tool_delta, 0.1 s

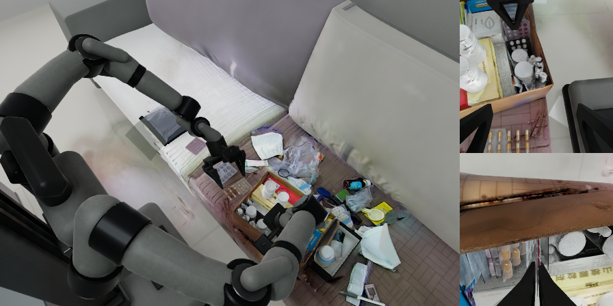R 142 928 337, -13 98 12, -70 -18 69, 3. L 8 842 465, 39 67 -63, -83 -4 -56, 78. Camera 1042, 0 83 55, 100 0 0

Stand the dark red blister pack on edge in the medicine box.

R500499517498499500497 L500500500500500500501
